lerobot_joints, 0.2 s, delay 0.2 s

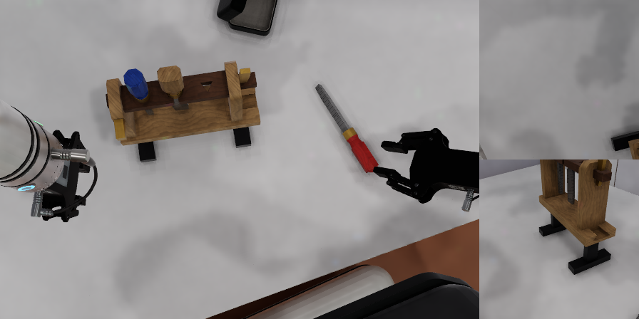R joints -24 77 -125 -104 -69 -22 90, 228 -189 99, 52 56 -64, 72 -69 -2, 29. L joints -59 -98 90 88 -56 -123 -111, 329 162 225, -1 -4 -100, 88 -48 1, 29. Camera 163 46 923, 17 -7 -98, -41 -91 0
{"right_j1.pos": -24.2, "right_j2.pos": 77.3, "right_j3.pos": -124.9, "right_j4.pos": -104.5, "right_j5.pos": -68.8, "right_j6.pos": -22.5, "right_j7.pos": 90.2, "right_grip.pos": 45, "left_j1.pos": -58.8, "left_j2.pos": -97.7, "left_j3.pos": 90.4, "left_j4.pos": 88.5, "left_j5.pos": -56.0, "left_j6.pos": -123.0, "left_j7.pos": -110.8, "left_grip.pos": 46}

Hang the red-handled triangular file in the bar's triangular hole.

{"right_j1.pos": -58.6, "right_j2.pos": 111.5, "right_j3.pos": -120.9, "right_j4.pos": -99.8, "right_j5.pos": -65.1, "right_j6.pos": -21.3, "right_j7.pos": 60.6, "right_grip.pos": 43, "left_j1.pos": -57.8, "left_j2.pos": -95.5, "left_j3.pos": 95.9, "left_j4.pos": 91.9, "left_j5.pos": -58.9, "left_j6.pos": -121.4, "left_j7.pos": -113.8, "left_grip.pos": 46}
